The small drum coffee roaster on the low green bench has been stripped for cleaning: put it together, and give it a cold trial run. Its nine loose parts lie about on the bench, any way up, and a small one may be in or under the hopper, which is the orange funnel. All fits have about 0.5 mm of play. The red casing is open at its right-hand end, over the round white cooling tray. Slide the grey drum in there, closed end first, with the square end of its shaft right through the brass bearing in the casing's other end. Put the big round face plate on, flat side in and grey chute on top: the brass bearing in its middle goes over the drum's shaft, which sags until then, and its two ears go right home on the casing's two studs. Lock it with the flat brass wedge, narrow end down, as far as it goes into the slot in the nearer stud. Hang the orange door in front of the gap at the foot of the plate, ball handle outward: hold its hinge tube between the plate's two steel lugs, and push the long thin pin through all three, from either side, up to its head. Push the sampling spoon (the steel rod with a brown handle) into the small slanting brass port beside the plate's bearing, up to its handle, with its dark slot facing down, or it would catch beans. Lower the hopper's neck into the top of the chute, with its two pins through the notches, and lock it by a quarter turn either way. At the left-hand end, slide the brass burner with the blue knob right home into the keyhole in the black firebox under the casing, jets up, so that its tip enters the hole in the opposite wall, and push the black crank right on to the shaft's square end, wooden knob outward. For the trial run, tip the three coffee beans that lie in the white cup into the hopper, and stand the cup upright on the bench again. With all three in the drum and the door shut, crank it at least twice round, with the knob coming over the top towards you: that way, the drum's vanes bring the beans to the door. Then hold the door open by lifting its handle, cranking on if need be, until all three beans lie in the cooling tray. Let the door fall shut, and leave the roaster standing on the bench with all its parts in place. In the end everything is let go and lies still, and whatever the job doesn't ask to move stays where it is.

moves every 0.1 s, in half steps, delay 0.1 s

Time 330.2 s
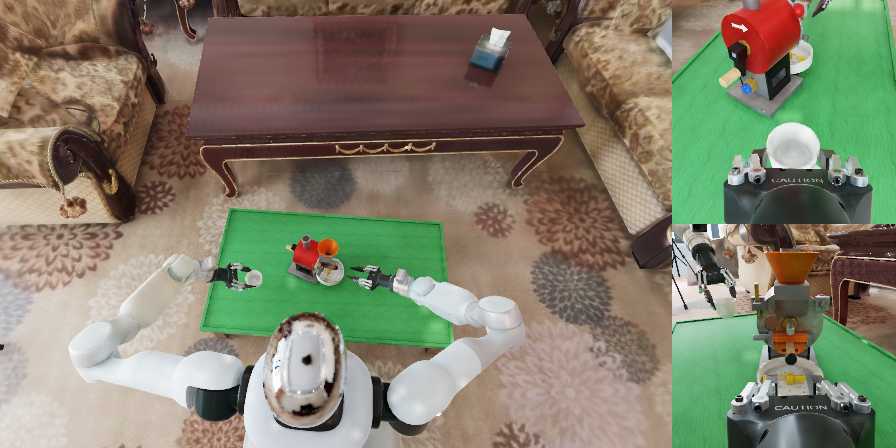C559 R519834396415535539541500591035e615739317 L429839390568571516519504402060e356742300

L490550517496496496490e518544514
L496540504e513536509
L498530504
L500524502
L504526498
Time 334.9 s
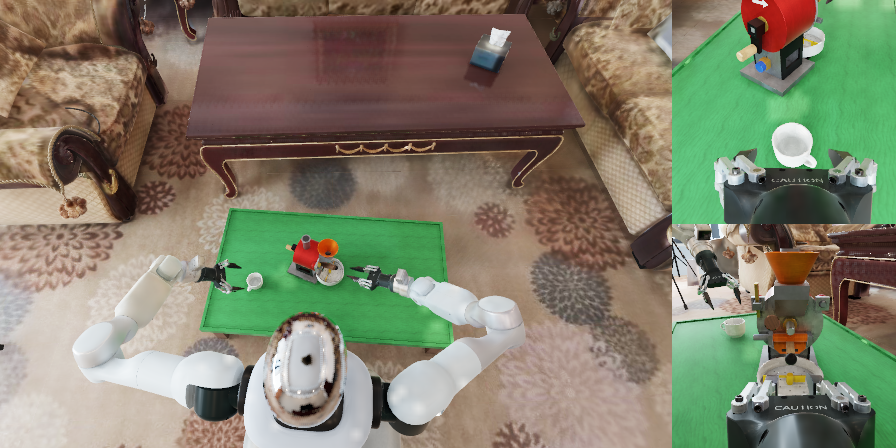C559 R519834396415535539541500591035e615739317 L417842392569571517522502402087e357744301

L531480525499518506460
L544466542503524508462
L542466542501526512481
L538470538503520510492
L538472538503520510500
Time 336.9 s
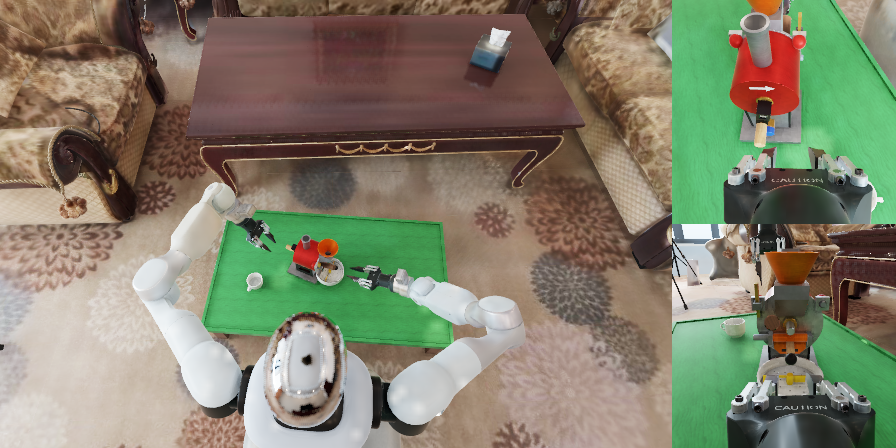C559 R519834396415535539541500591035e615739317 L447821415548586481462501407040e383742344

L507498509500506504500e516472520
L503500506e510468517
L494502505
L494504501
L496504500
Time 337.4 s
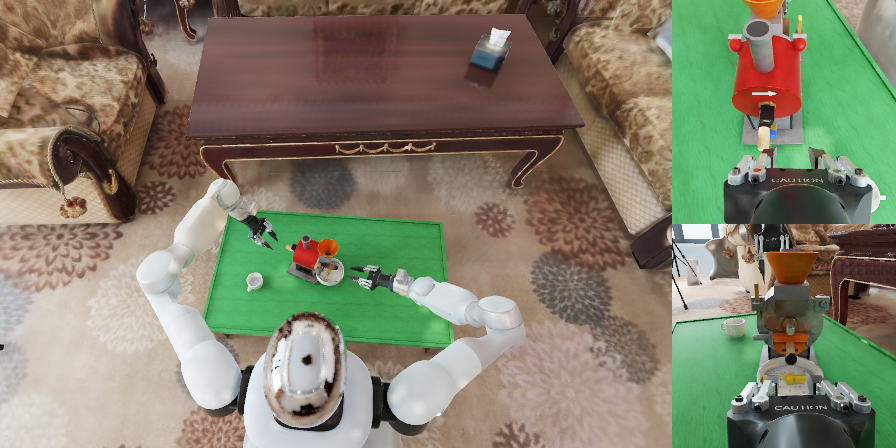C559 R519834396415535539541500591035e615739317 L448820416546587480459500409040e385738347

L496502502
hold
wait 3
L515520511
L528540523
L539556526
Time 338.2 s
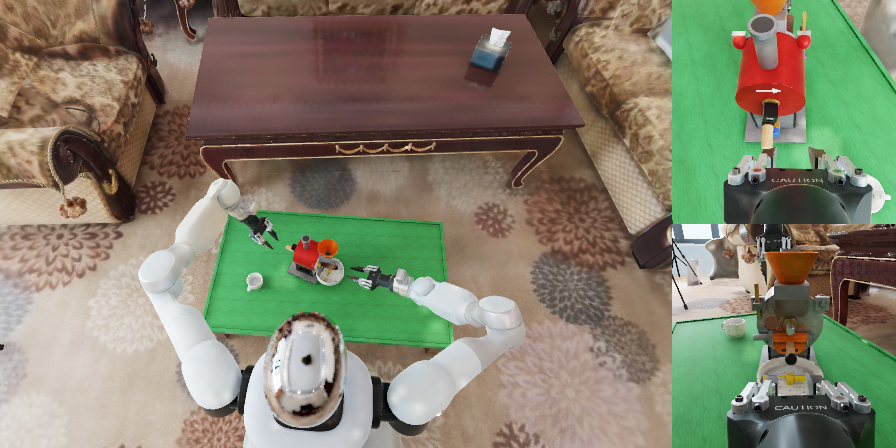C559 R519834396415535539541500591035e615739317 L450822418546587480460501409040e387738349

L533556527
L520538518e545500528
L515534513498500500500e540496522
L512530515
L517528512
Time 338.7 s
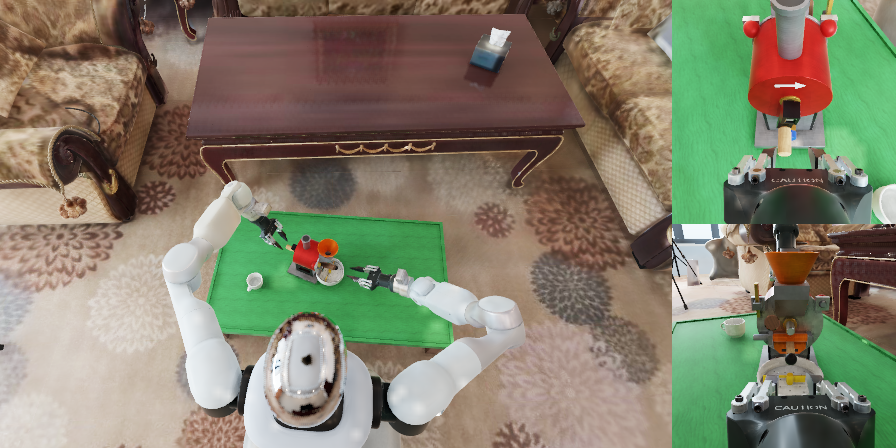C559 R519834396415535539541500591035e615739317 L457833423546586479459500409040e398741355

L514526503
L510522499
L510522495
L506514497e511492507
L506512497e509490507
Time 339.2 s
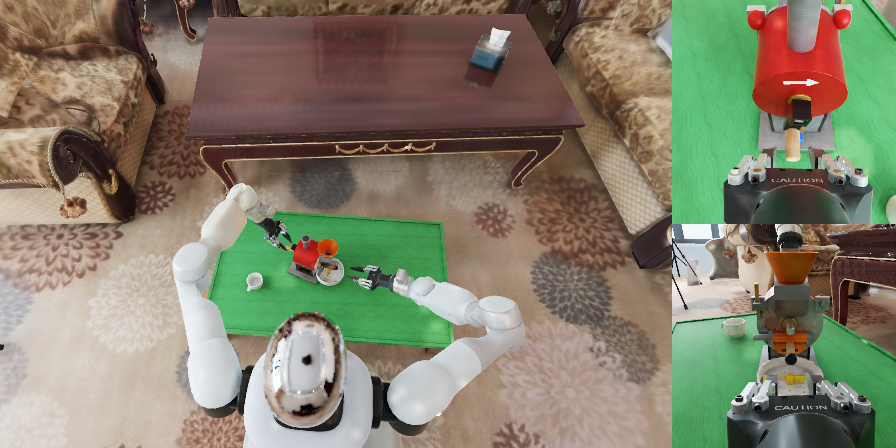C559 R519834396415535539541500591035e615739317 L460838424546586479459500409040e403744357

L502512498
L508512497
L510514495
L510512495
L504506496498500502482
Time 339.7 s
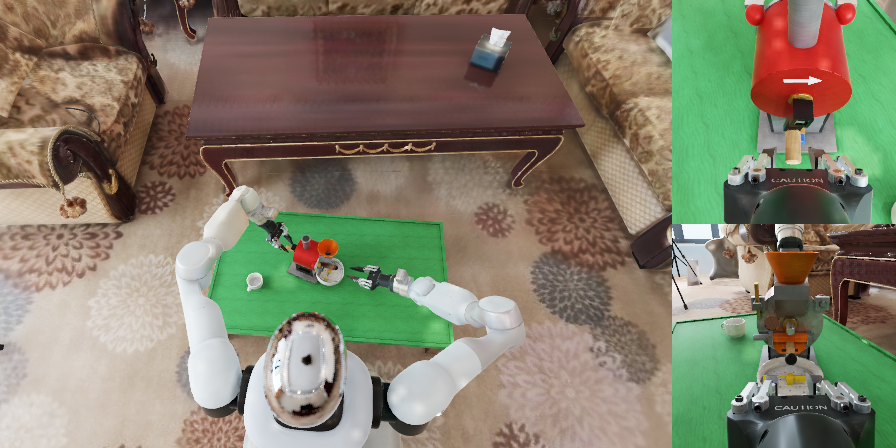C559 R519834396415535539541500591035e615739317 L461841424546586479459500409040e404743357

L500504498498500502482
L500502498500502500487
hold
hold
hold
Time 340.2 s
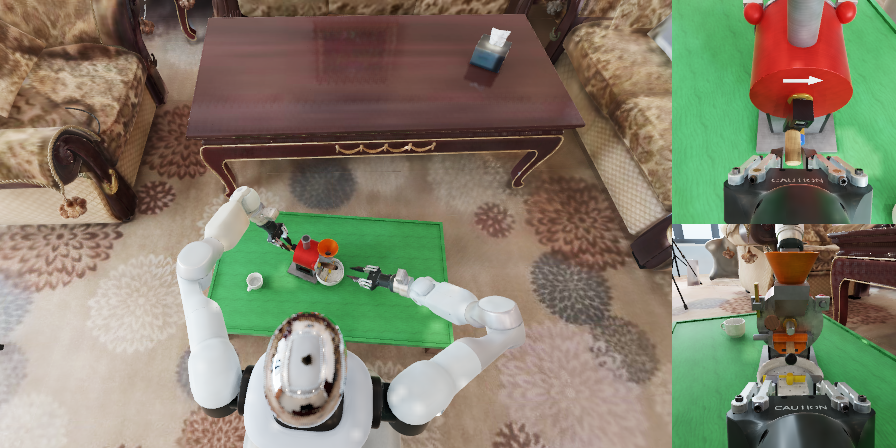C559 R519834396415535539541500591035e615739317 L461841423546586479459500409023e405743357

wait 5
L502500500500500500495
L502500500500500500495
L500500500500500500495
L500500500500500500495
L500500500500500500495
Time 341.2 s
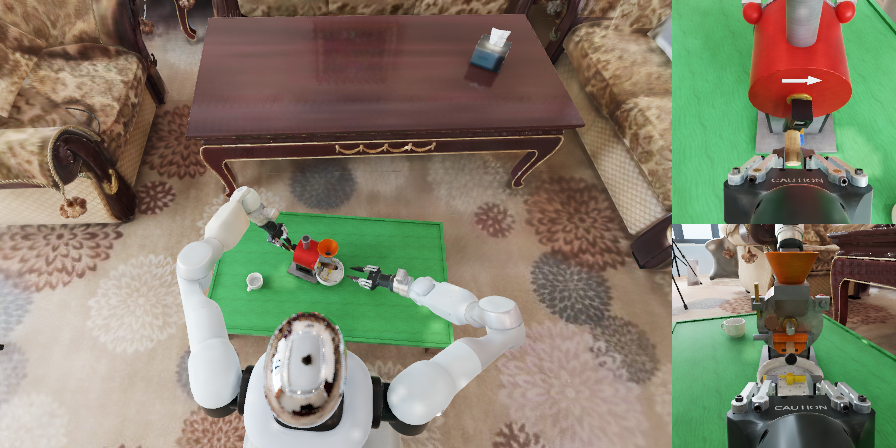C559 R519834396415535539541500591035e615739317 L461841423546586479459500409019e405743357

L500500500500500500495
L500500500500500500509
hold
hold
hold
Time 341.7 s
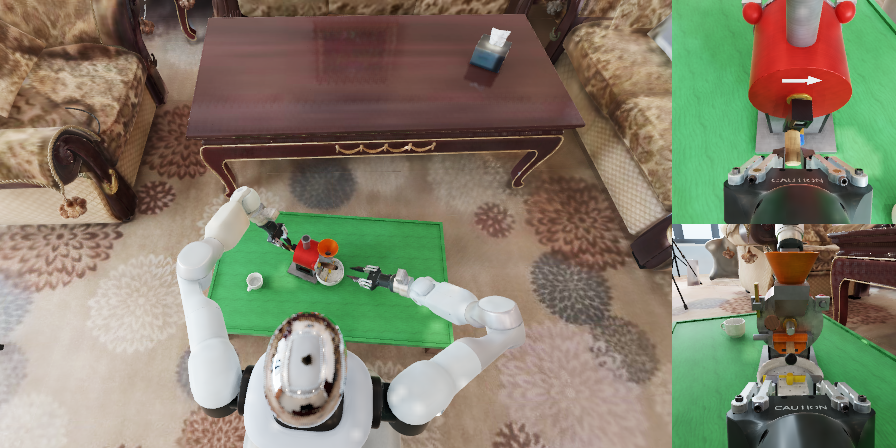C559 R519834396415535539541500591035e615739317 L461841423546586479459500409019e405743358

L503496508
L508494515
L513484527
Re503514490 L516474535
Re505516487 L514464535
L511458529
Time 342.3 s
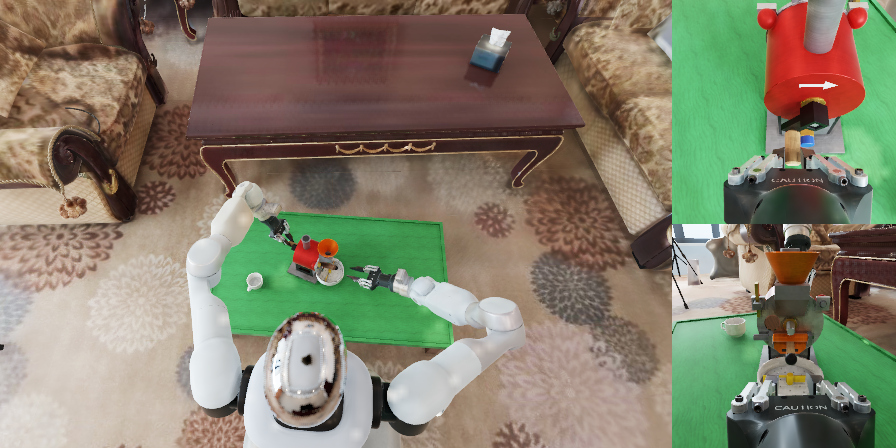C559 R519834396415535539541500591035e615740316 L464839428545587478458499409019e411743360

L506454516
L503452508
L498454496e472460499
Re503518488 L495456486e461456496
Re505518485 L488464477
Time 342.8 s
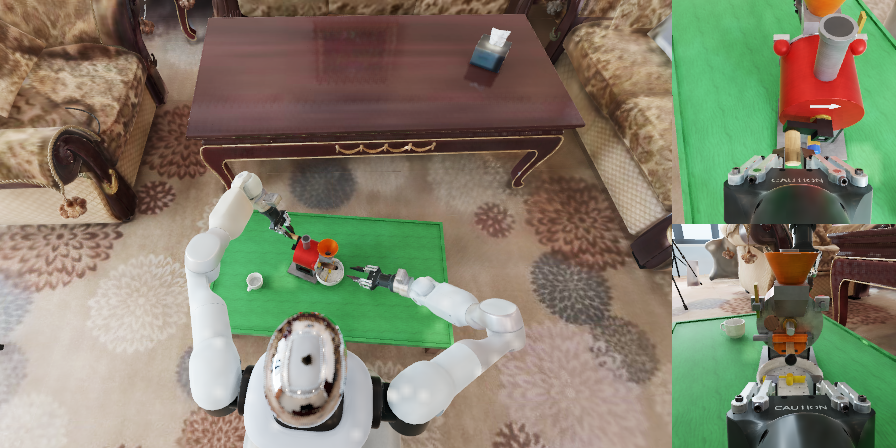C559 R519834396415535539541500591035e615741315 L465828430546586479459500409019e410737361

L489468471
L486478465
L484486461
L484496459
L484504457
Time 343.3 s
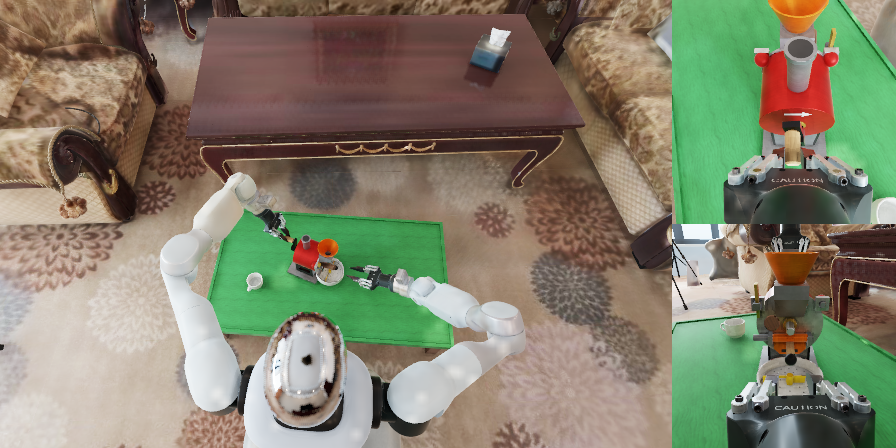C559 R519834396415535539541500591035e616742314 L461822422546586479459500409019e397731356

Re503514490 L486516459e464482481
Re503516488 L486524463e472484485
L487532469
L489536475
L494542484
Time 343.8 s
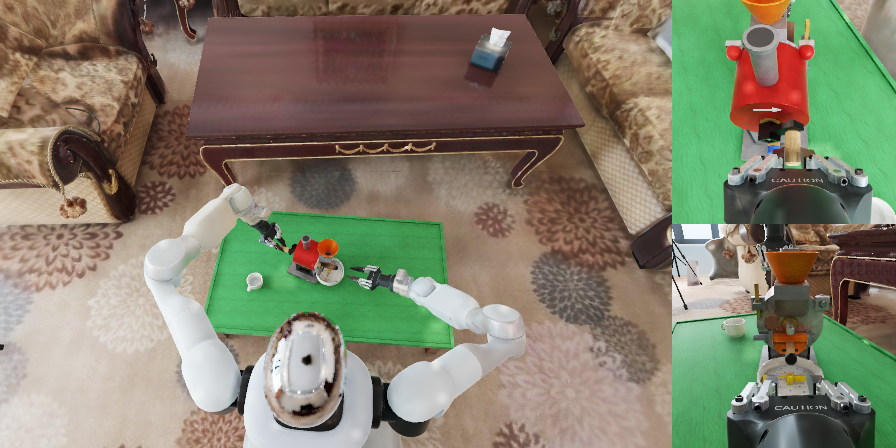C559 R519834396415535539541500591035e616744312 L457826414546586479459500409019e390729352

L497546492
L502546504
L505544512
L508538523
Re501512492 L511532529
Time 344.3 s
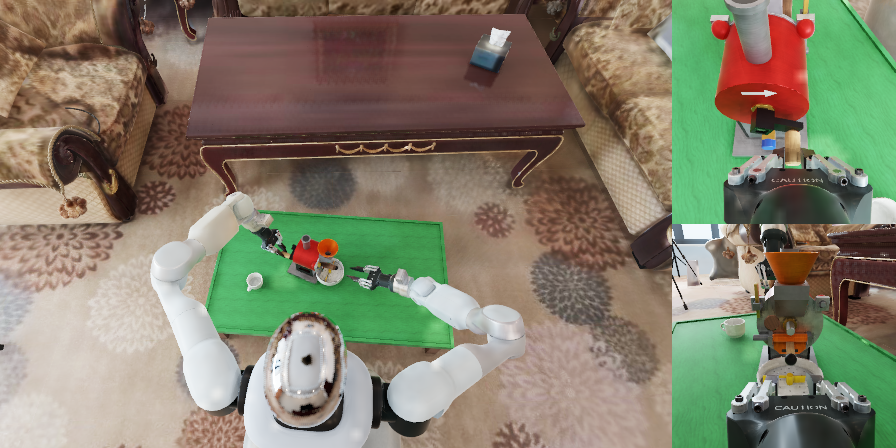C559 R519834396415535539541500591035e617744312 L458837414546586479458500409019e393734353

Re501514490 L514522535
L516516539
L516504541
L514496535
L511494529
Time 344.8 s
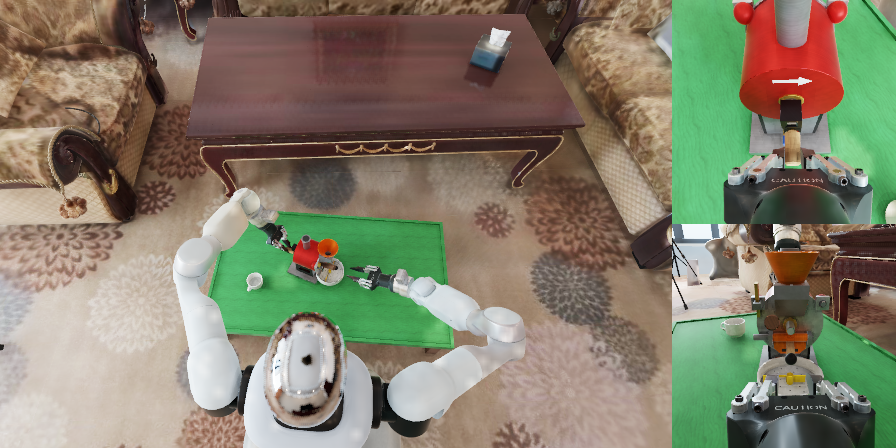C559 R519834396415535539541500591035e617745311 L461842422545587478458499409019e404739358

L506496520
L505494514
L503492512
L505490514e519488510
L508488515e521488510
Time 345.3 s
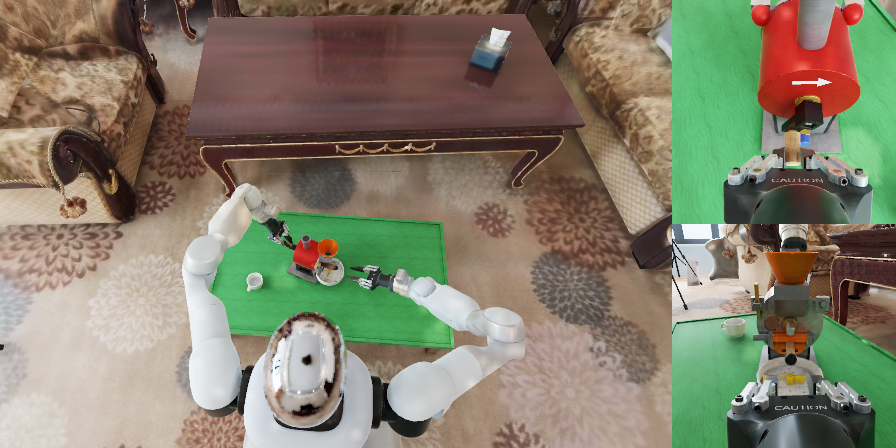C559 R519834396415535539541500591035e617746310 L463840426546586479458499409019e409740360

Re499512494 L504488516
Re499512492 L505490514
L503494508
L502496504
hold
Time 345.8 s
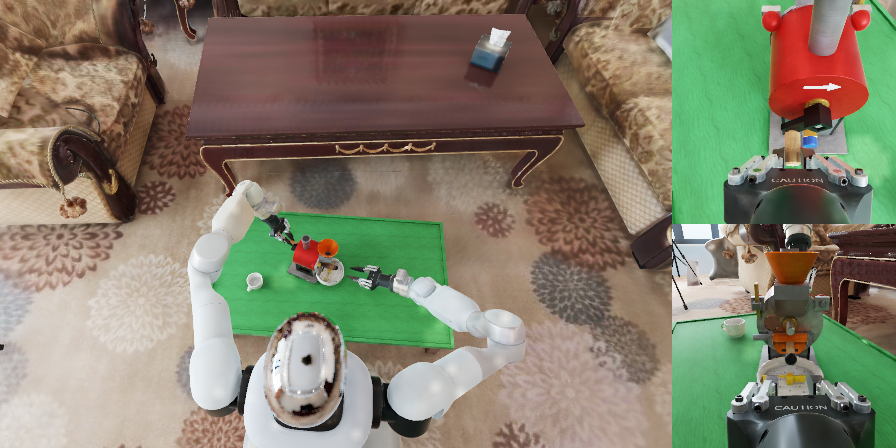C559 R519834396415535539541500591035e617747309 L464839428545587479458500409019e413739362

hold
hold
hold
hold
hold
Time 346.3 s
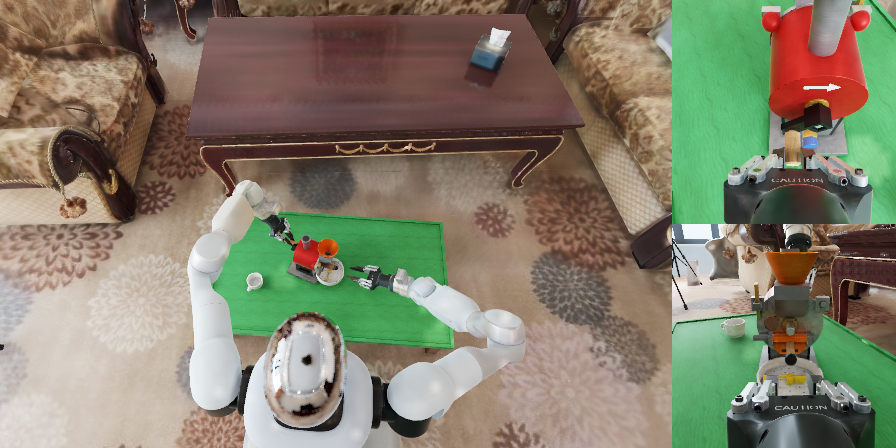C559 R519834396415535539541500591035e617747309 L464839428546586479458500409019e413739362

hold
L503484510
L506470518
L508456515
L503456508
L498456496
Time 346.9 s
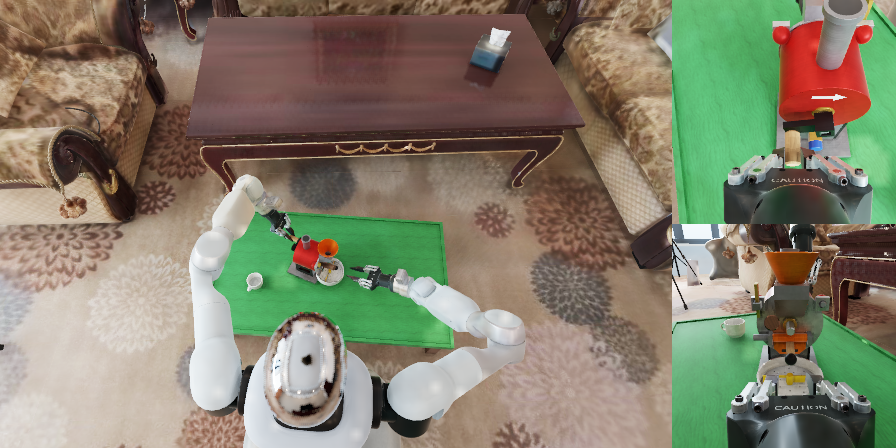C559 R519834396415535539541500591035e617747309 L465832431546586479459500409019e414736362

L495458488
L492462479
L489470471
L486478465
L484484461e454462480
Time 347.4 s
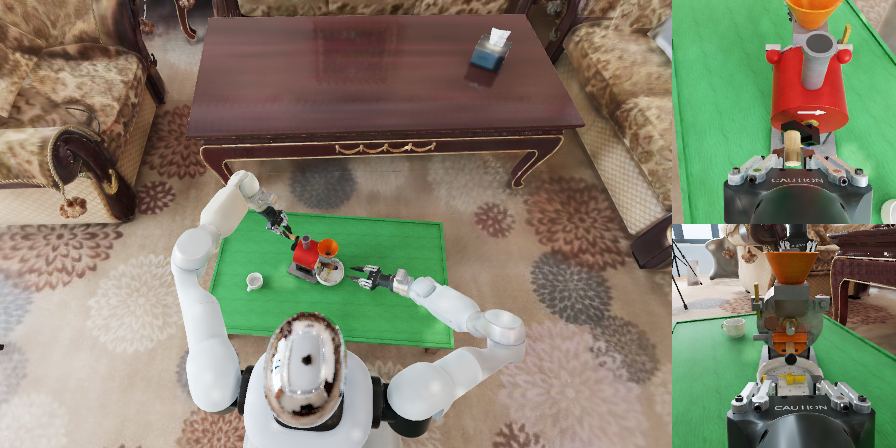C559 R519834396415535539541500591035e617747309 L463823427546586479459500409019e404729360

L484496457e456466480
Re499510494 L481504456
Re499510494 L484516457
L484524459
L486534465
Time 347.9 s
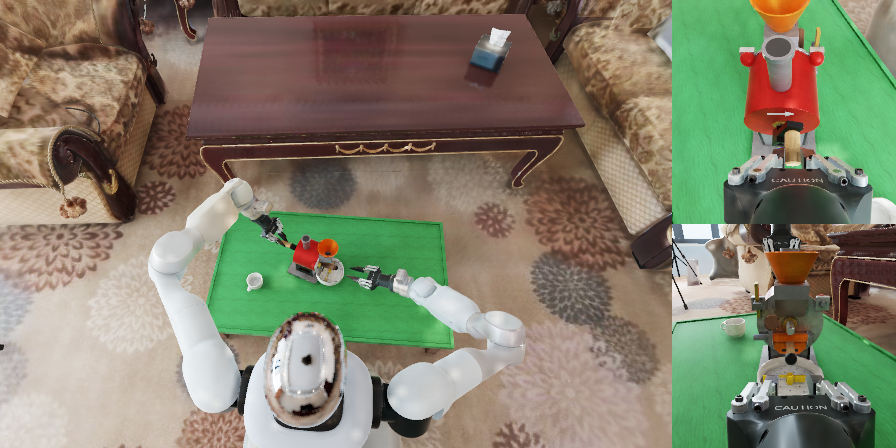C559 R519834396415535539541500591035e617748308 L459823417546586480459500409019e394723355

L489540471
L494546480
L497548488
L500546502
L503546510
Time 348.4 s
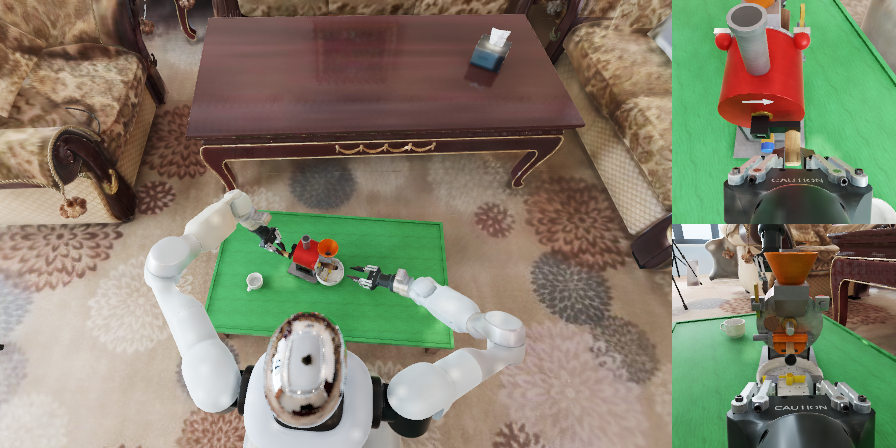C559 R519834396415535539542500591035e617748308 L457832413546586479459500409019e392726354

L508540521
L511536527
R488504505503498508500 L513526533
R477506510506498516500 L516518539
R467514515508500519500 L516506543
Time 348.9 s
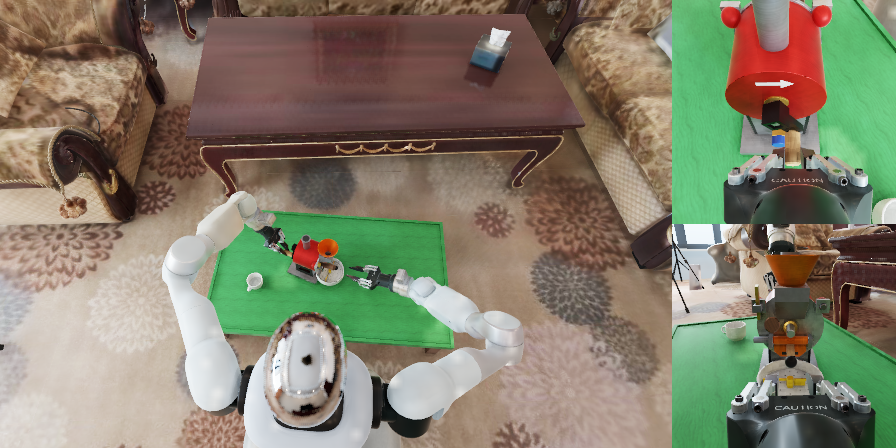C559 R518834397413531538541500591035e616750309 L459841418546586479458500409019e400733358

R466514518510502519500e464566506 L516498543
R469514515508502515500e468560499 L516488543
R477510514503502510500 L516482537
R487504513 L508486523
R489498509 L506486516
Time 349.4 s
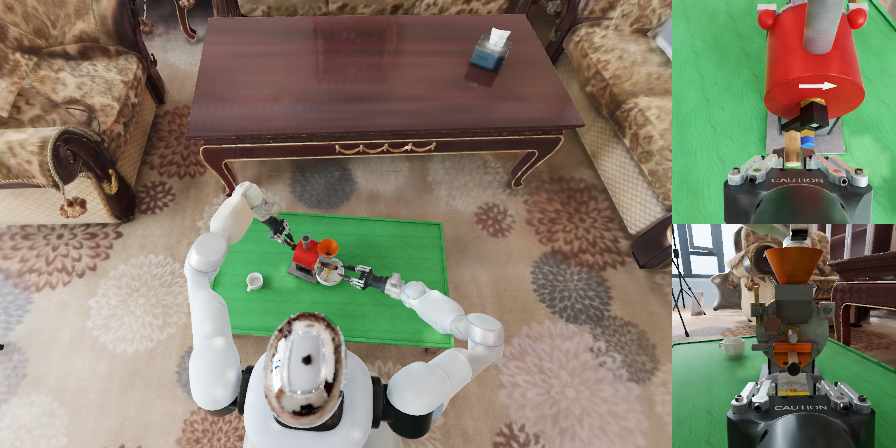C559 R510837400410518540541500591035e609761311 L463839427546586479459500409019e412737362

R489500507e491522489 L503484510
R487500507e491526487 L505482510
R489500507 L505484510
R492500505 L503490506
R490500505 L502490504
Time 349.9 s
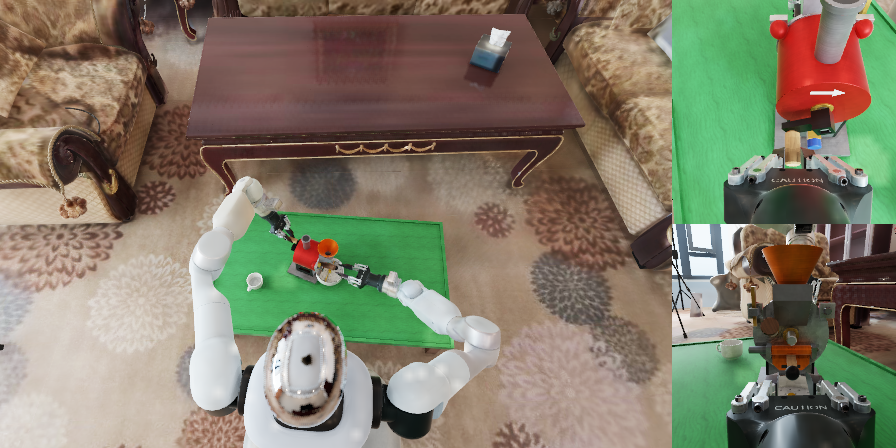C559 R508837401410518540541500591035e607765310 L464835430546586479459500409019e415737363

R488502505 L502486504
R485502508e487522493 L502484504
R488500505e489524489 L502490502
R494498505 Le504488504
Le504490504
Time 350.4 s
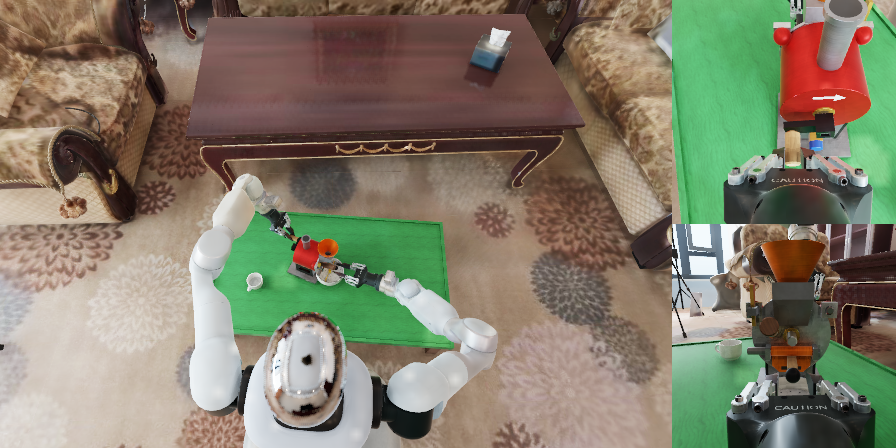C559 R506838402410518540541500591035e606768309 L465833431546586479459500409019e415735363

hold
hold
hold
hold
hold
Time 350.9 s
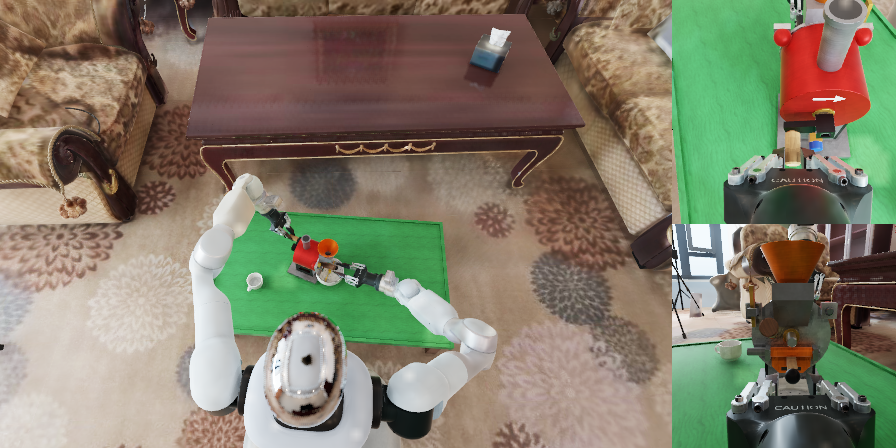C559 R506838402410518540541500591035e606768309 L465833431546586479459500409019e416734363

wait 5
R500500500502500502494
R500500500502500502494
R502502498500500500488
R500500498500500500488
R500498500500500500488
R500498500500500500488
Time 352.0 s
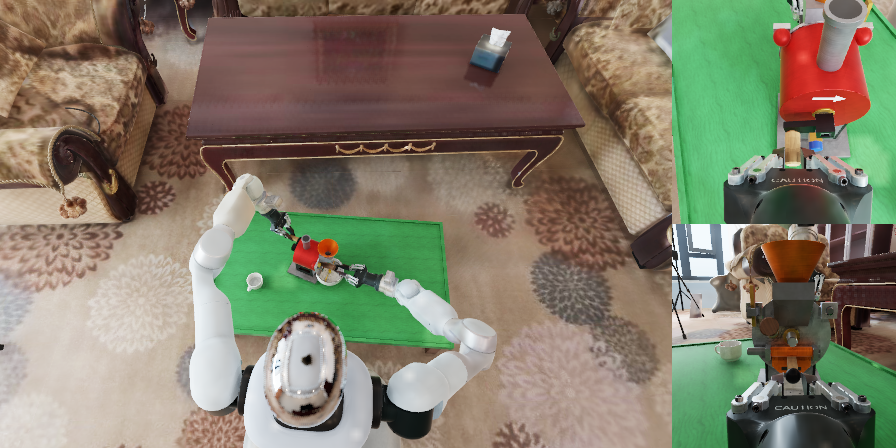C559 R505838402410517540541500591021e606768309 L465833431546586479458500409019e416734363

R500500500500500500489
R500500500500500500494
R500500500500500500494
R500500500500500500494
R500500500500500500504
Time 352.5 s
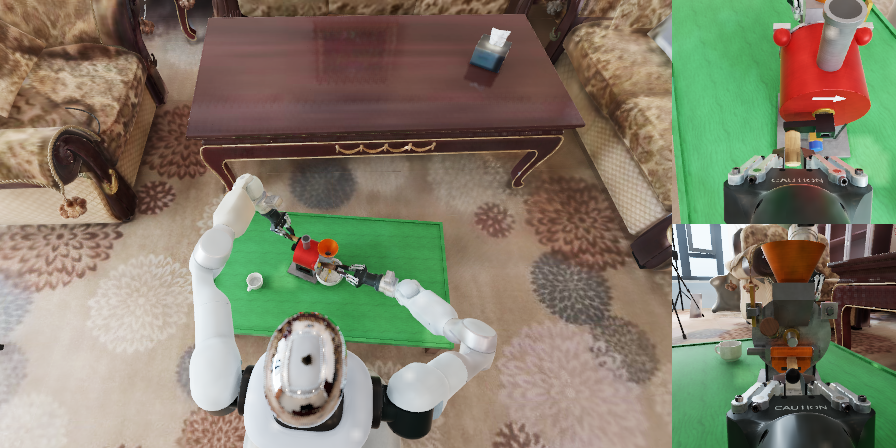C559 R505838402410517540541500591019e606768309 L465833431546586479458500409019e416734363

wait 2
R502492500
R504486500
R502482500
R500480500
R498478500e505504485
R498476502e505506485
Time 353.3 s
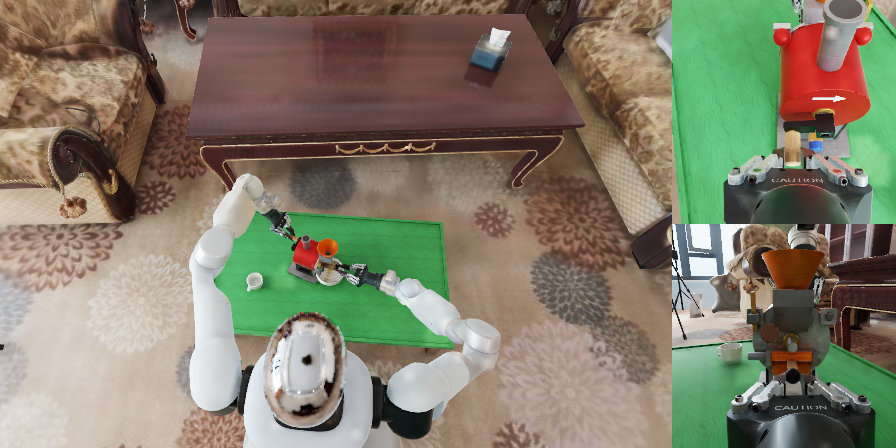C559 R506835402410518540541500591019e607767308 L465833431546586479459500409019e416734363

R496476502 L500490500
R496478502 L500482500
R494478503 L498468496
R492476505 L493460491
R494482503 L490460481
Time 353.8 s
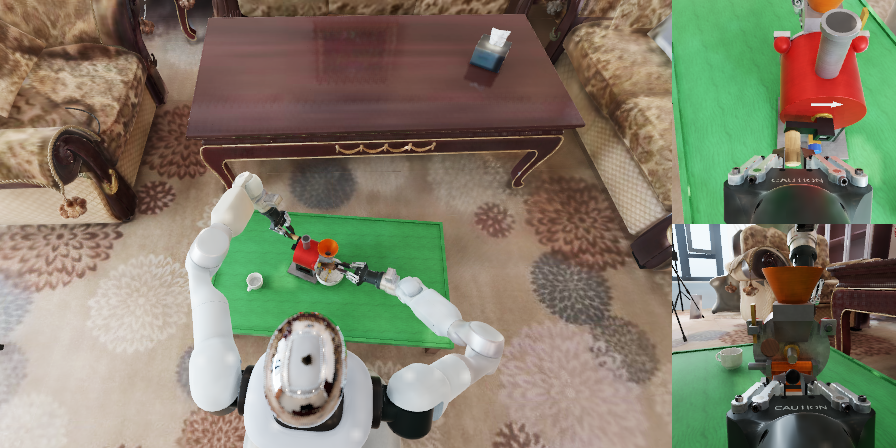C559 R506831402410518540541501591019e609767306 L465829430546586479459500409019e413731363

R496488502 L487466473e457448488
R496492502 L484474465e454450484
R498494502 L482480460
R498494502e495510492 L482492458
R498494502e495512492 L483500455
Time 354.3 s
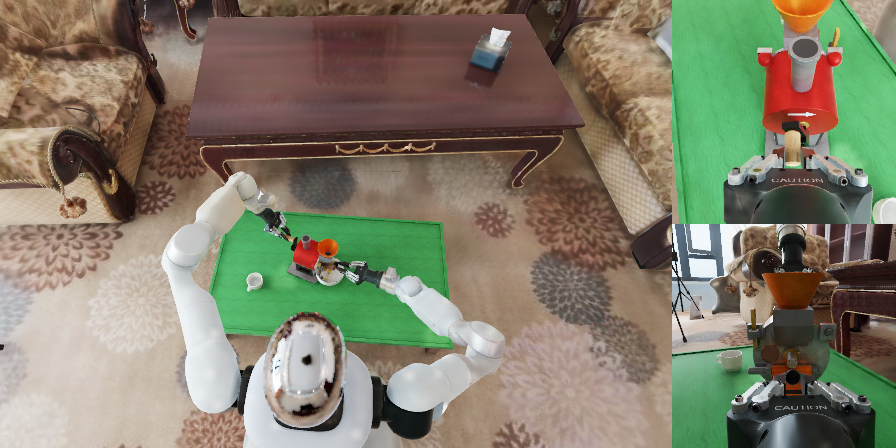C559 R505830402410518540541500591019e609766306 L461822424546586480459500409019e402721359

R496496502 L484512457
L484520457
L486530465
L489534471
L492540481
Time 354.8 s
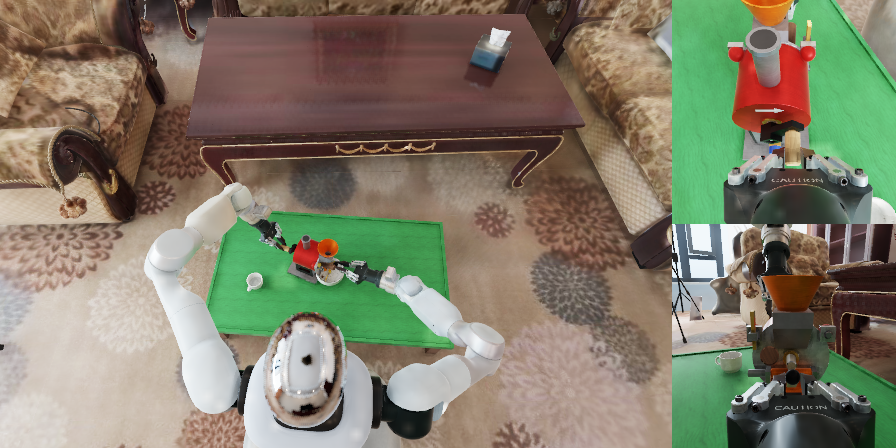C559 R505829403410517541541500591019e609767305 L457826415546586479459500409019e394719355

L497544488
L500544500
L503542508
L508538519
L511534525
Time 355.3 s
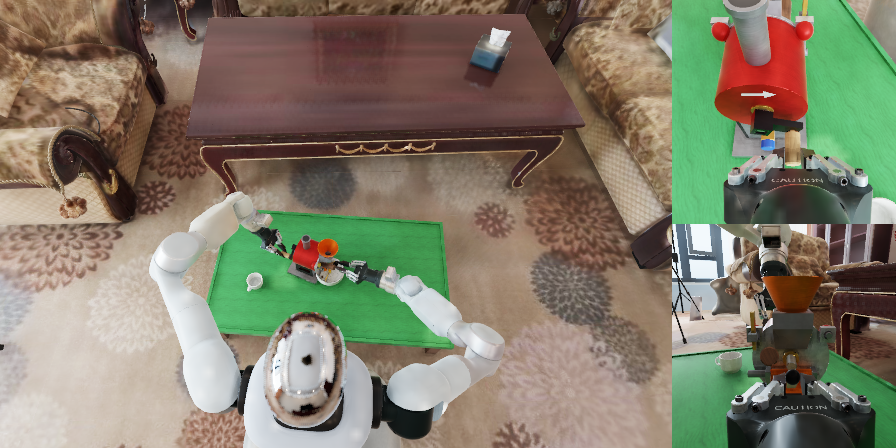C559 R505829403410517541541500591019e609767305 L457836414546586479458500409019e396725356

L513524533
L514518537
L516508543
L517498545
L516488543
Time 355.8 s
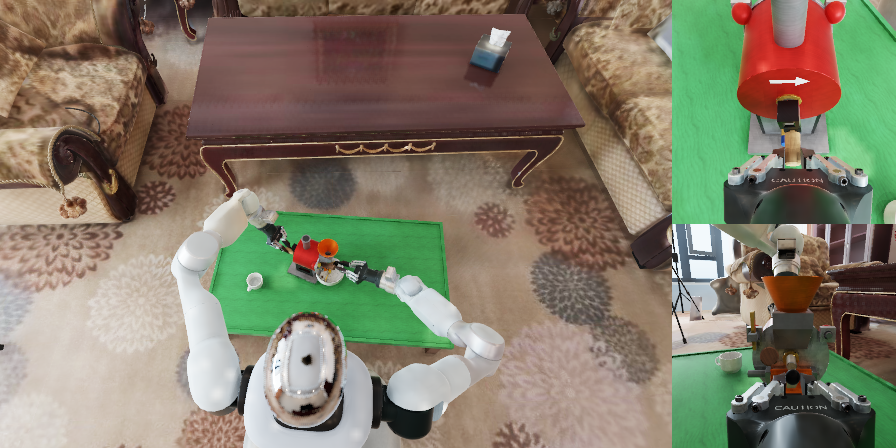C559 R505829403410517541541500591019e609768305 L461842421545586478458499409019e407732361

Re497510492 L516478543
Re497510492 L514470537
L511464531
L506458520
L505452514
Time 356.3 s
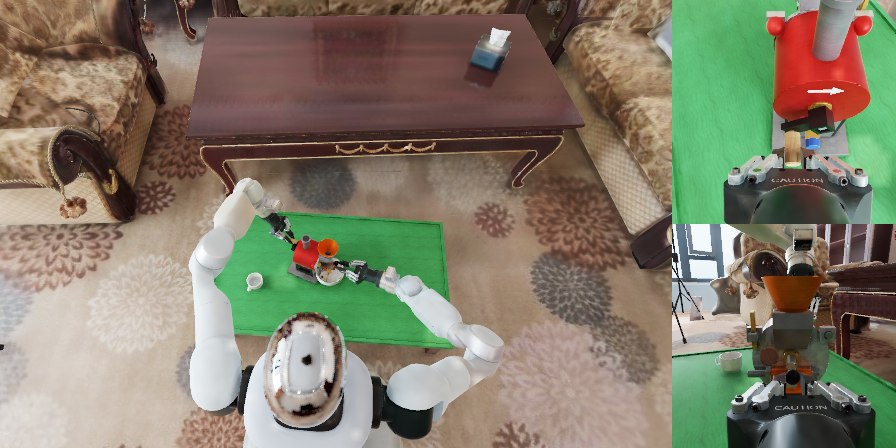C559 R505829403410517541541500591019e608769304 L464836429546586479458500409019e416734363

L500452502
L495454492
L490458483
L489464475
L487472467
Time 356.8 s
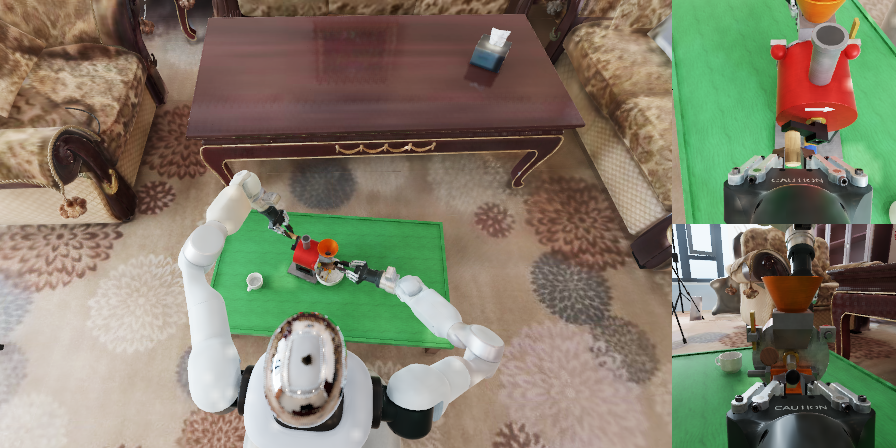C559 R505829403410517541541500591019e608769304 L464825429546586479459500409019e410726362

L484478463
L484490457
L483498455
L483508455
L484516457
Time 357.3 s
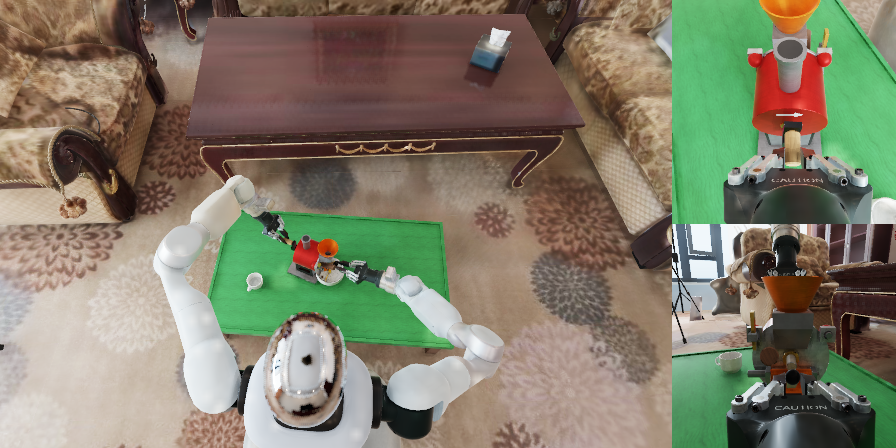C559 R505829403410517541541500591019e608769304 L460822420546586480459500409019e398719357

L484526465
L487534469
L492540479
L495544486
L500544498
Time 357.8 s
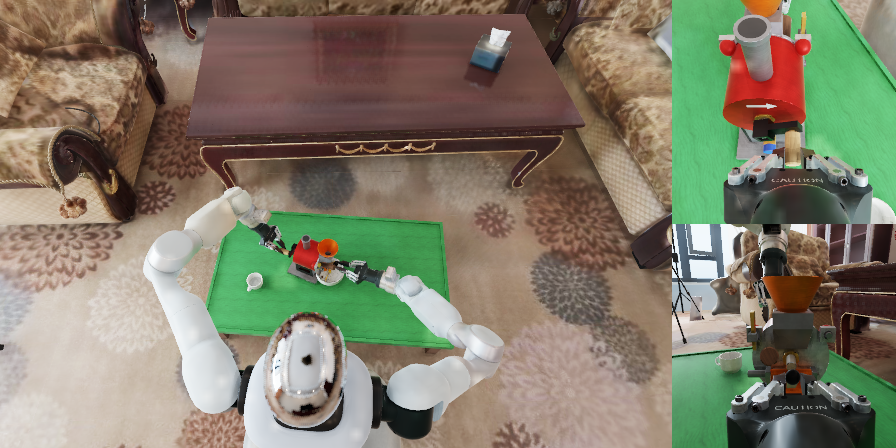C559 R505829403410517541541500591019e608769304 L457829413546586479459500409019e394720355

L503542506
L508538515
L508532521
L508520517
L506510518
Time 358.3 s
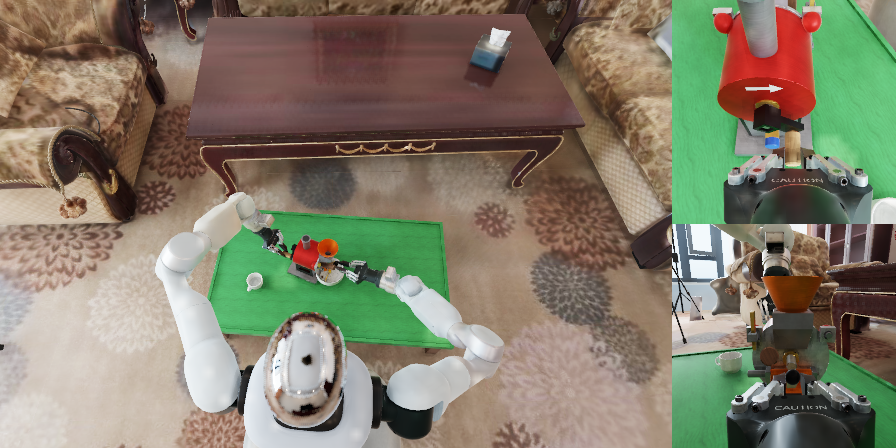C559 R505829403410517541541500591019e608769304 L458839415546586479458500409019e399727357

L508508517
Re497508494 L508508517
Re497508494 L508504515
L505502512
L505502514
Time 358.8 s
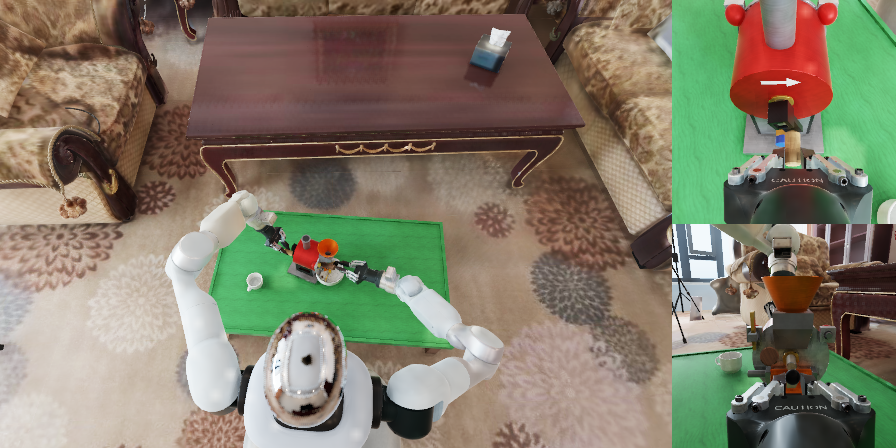C559 R505829403410517541541500591019e608770303 L460841419546587479458500409019e403730359

L505500514
L505500514
L505500510
L502498504
hold
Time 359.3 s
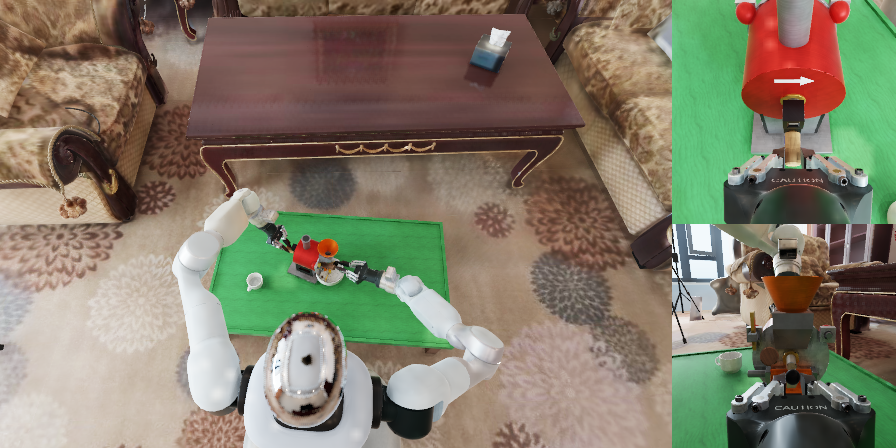C559 R505829403410517541541500591019e608770303 L461842422546587479459500409019e406732361

hold
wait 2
R502506498500500500490 L500498500500500500490
R504512498
R506518497
R506522497
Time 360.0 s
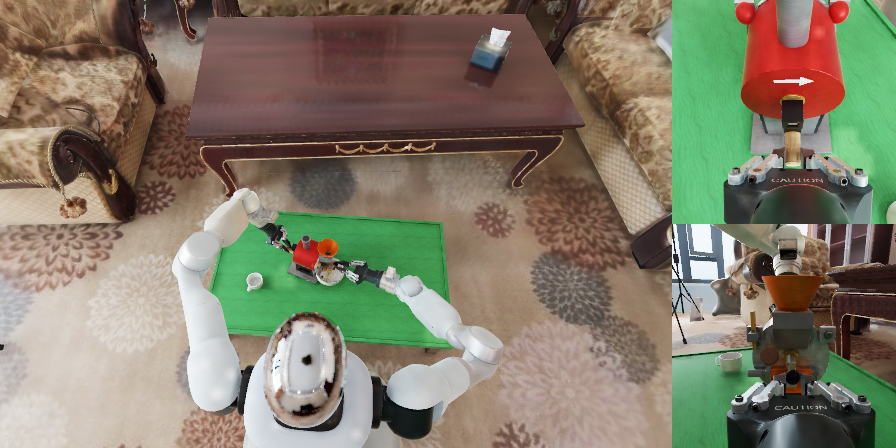C559 R505830403410516540541500591019e608770303 L461842421546586479459500409019e406732361

R506524497
R504524498
R504524498
R504524498
R502524498 L500500500500500500522
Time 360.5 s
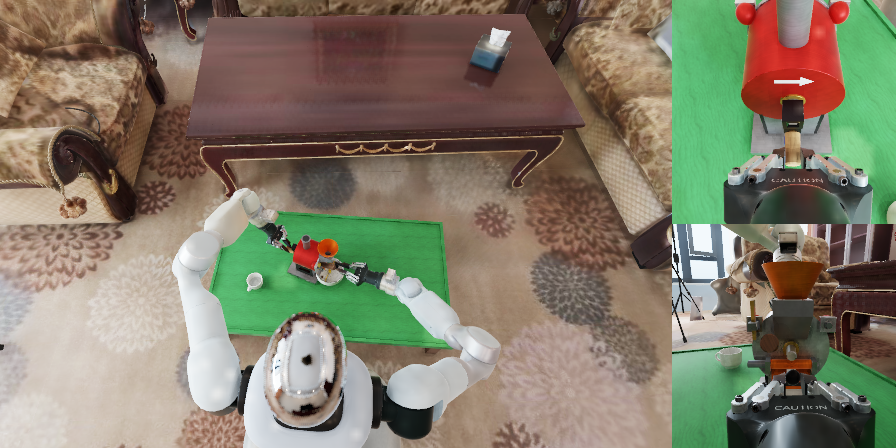C559 R506833402410516540541500591019e606772303 L461842421546586479459500409019e406732361

R500522498e487518495 L500500500500500500522
R502516498500500500515e489516493 L500500500500500500518
R502510498500500500515 L498502498498498500506
R504506500500500498513 L484482506
R506502501500500498505 L471464513
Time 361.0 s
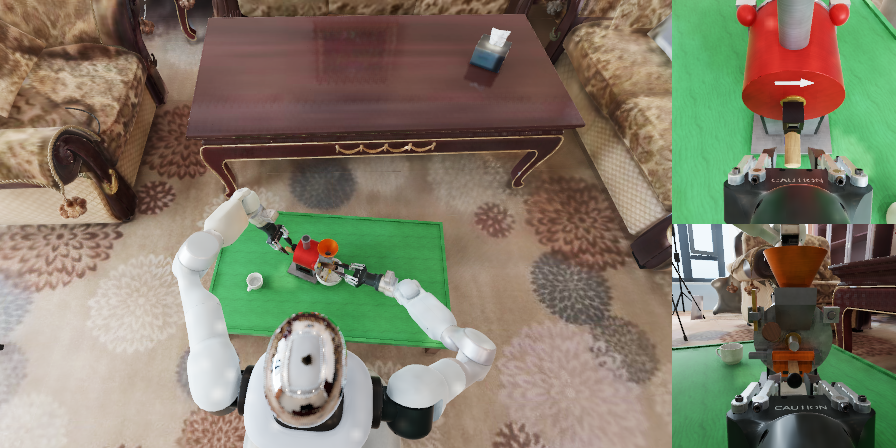C559 R505837402410516540541500591031e605774302 L461841421546586478459499409040e406731360

R529498491 L460446524
R550492481 L460444524
R552492477493508491500 L466452520
R535488472488512485500e549462449 L472460517
R513480467486512479500e549456451 L485478510
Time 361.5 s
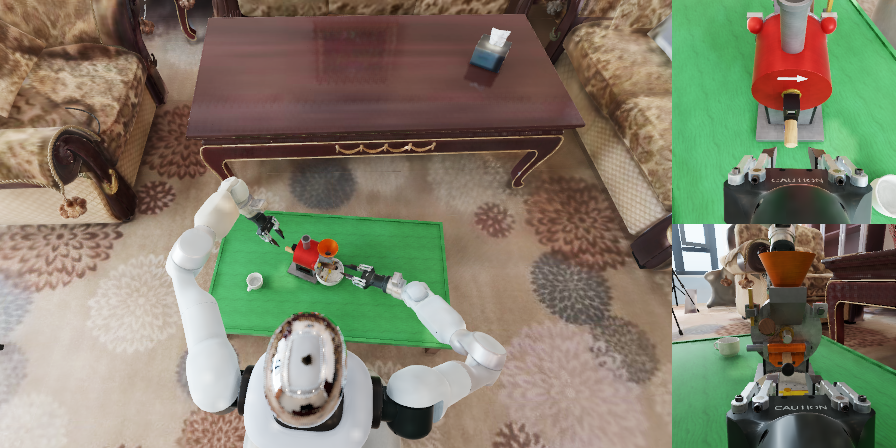C559 R513836400413522543544501590033e610770298 L452829425546586478459499409040e404727360

R505480469483516476500 L494492505
R499472470483516476500 Le504488504
R497472470483516476500 Le506486503
R497474472483516476500
R497474470483516476500
